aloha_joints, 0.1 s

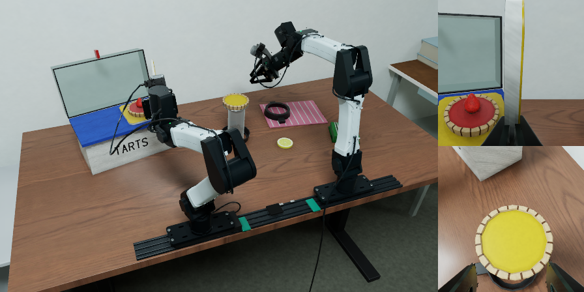R joints 8 101 96 -51 -42 -45, 413 -86 276, 33 71 -62, 91 -42 0, 47. L joints 16 52 32 17 25 -4, 343 280 312, 99 -14 -5, -14 -99 8, 8. Camera -728 453 922, 75 -27 -61, -33 -94 0
[0.278, 0.913, 0.562, 0.303, 0.435, -0.073, 0.08, 0.135, 1.758, 1.670, -0.890, -0.741, -0.790, 0.52]

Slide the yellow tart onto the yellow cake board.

[0.036, 1.047, 0.498, 0.457, 0.250, -0.705, 0.00, 0.134, 1.755, 1.666, -0.888, -0.742, -0.788, 0.51]
